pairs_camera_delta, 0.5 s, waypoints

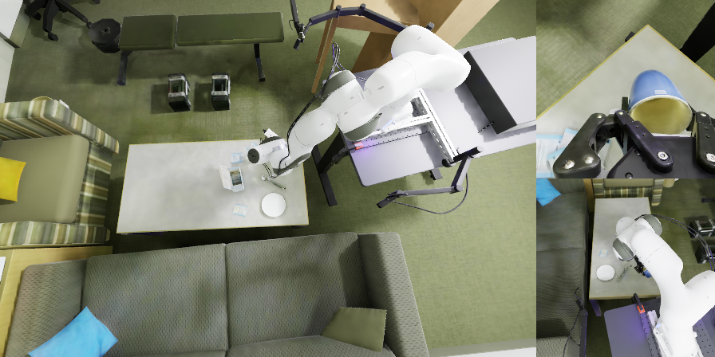R 69 -164 1258, 39 -18 90, 73 65 -19, 62. Camera 1251, 0 -28 -96

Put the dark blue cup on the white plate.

position x=+5 y=-4 z=-6 rotation rx=-0.5 ry=-0.4 rz=-0.6 grip=-40
